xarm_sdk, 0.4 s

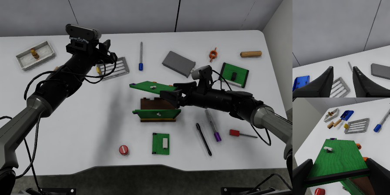R 329 -73 175, 41 83 -37, 57 -55 -60, 80. L 450 138 263, 84 -31 -44, -32 -94 5, 31. Camera 9 2 853, 40 0 -92, -1 -100 -1
right.set_servo_cartesian([328.9, -72.8, 175.1, -121.5, -44.9, -2.9])
right.set_gripper_position(683)
left.set_servo_cartesian([450.3, 138.4, 262.8, 172.8, -63.9, -12.5])
left.set_gripper_position(268)

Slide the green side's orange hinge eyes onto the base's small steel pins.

right.set_servo_cartesian([328.1, -72.8, 174.7, -121.7, -44.9, -2.4])
right.set_gripper_position(335)
left.set_servo_cartesian([438.6, 115.8, 271.5, 208.0, -65.0, -58.7])
left.set_gripper_position(257)
